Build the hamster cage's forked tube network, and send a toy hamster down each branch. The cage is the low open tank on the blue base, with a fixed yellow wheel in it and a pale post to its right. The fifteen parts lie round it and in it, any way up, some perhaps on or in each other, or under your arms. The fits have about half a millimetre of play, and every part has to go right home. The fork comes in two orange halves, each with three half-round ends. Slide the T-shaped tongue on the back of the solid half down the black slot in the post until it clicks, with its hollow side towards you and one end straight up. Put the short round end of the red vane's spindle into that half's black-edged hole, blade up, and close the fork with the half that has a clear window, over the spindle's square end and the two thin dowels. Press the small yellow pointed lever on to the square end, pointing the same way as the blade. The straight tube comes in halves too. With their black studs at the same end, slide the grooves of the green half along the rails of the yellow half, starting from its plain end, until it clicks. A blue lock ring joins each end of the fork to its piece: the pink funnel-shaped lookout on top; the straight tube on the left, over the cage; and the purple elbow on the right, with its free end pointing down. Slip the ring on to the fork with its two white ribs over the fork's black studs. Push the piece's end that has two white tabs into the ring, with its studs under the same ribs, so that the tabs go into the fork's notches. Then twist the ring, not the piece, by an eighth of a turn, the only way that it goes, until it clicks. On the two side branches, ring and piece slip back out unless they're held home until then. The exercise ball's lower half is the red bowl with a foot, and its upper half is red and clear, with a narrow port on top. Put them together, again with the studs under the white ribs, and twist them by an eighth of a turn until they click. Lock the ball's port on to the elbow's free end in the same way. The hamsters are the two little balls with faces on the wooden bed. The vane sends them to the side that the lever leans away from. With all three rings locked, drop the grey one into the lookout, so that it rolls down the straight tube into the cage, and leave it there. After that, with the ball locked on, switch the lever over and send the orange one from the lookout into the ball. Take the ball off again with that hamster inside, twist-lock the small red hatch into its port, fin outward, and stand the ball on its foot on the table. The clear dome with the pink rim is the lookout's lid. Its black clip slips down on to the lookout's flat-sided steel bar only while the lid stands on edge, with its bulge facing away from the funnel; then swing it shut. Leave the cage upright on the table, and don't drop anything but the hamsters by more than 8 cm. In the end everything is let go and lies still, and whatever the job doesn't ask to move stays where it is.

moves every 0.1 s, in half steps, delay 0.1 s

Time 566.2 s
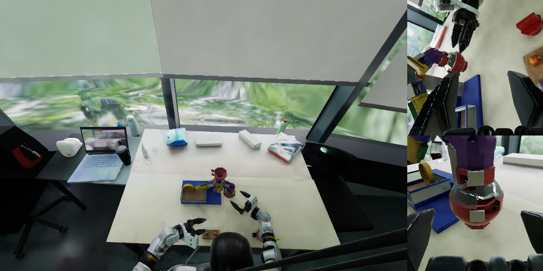C545 R546738368428507570570505571081e574722293 L506726326585537538494579439044e444708270

L492532502459500524500
L490532502459500524500
L490534500459500524500
L488534501459500524500
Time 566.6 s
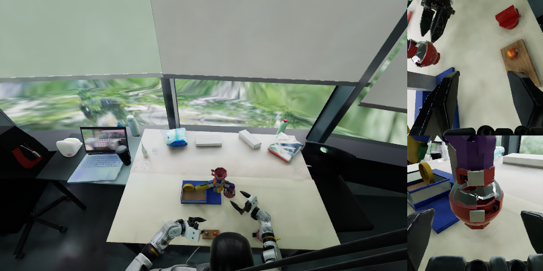C545 R546738368428507570570505571081e574722293 L505731326579556526483560422044e443705277

L484536503459498526500
L482536503459498526500
L482536503459498526500
L486524503473496517500
